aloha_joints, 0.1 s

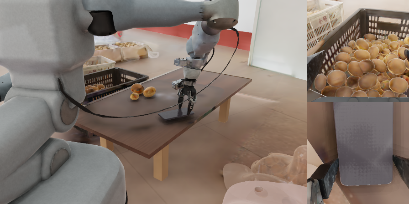R joints 40 10 -99 96 -3 26 -66, 328 -434 28, -12 12 -98, 78 63 -2, 73. L joints 79 -77 -33 -115 -10 25 5, 538 225 113, 95 -12 -28, -13 -99 -3, 101. Camera -730 -544 514, 90 22 -39, 23 -97 0
[1.371, -1.346, -0.569, -2.007, -0.170, 0.428, 0.081, 1.00, 0.707, 0.176, -1.723, 1.671, -0.044, 0.451, -1.155, 0.72]

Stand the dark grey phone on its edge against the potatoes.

[1.371, -1.346, -0.569, -2.007, -0.170, 0.428, 0.081, 1.00, 0.770, 0.125, -1.683, 1.732, 0.009, 0.386, -1.218, 0.31]
